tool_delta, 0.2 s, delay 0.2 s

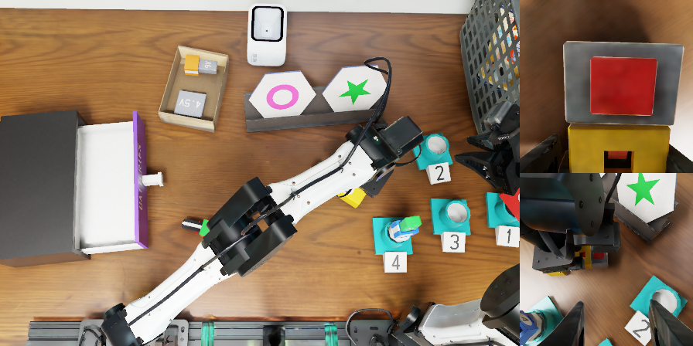R 367 681 279, -59 67 45, 62 1 79, 37. L 227 881 304, 14 97 20, 81 1 -58, 52. Camera 900, 2 94 33, 100 -2 0

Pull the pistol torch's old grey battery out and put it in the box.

R500500500500500500501 L500496464496507505460
